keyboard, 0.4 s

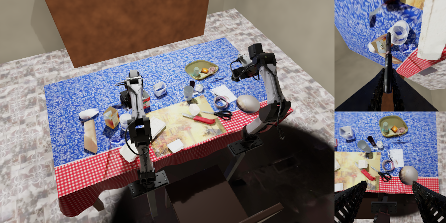R 414 909 923, -19 88 44, 92 1 39, 94. L -234 989 769, -48 87 10, 53 38 -76, 17. Camera 1233, 0 80 60, 100 0 0

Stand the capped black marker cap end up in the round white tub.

L> a2 f11 w3 k2 l1 x5
